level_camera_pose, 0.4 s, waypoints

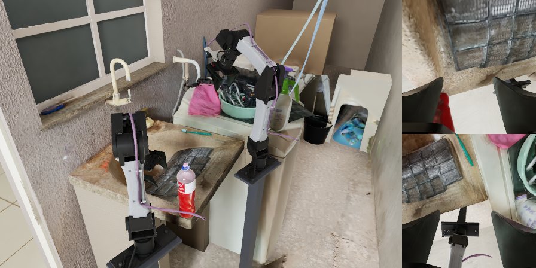R 100 480 1262, -34 88 34, 71 1 70, 87. L -169 735 911, 21 95 24, 38 -31 87, 86. Camera 795, 0 51 86, 100 0 0
R525620565466588534571501570087 L458684478521595524538469587086

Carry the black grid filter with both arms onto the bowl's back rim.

L459686477522595522537471588087
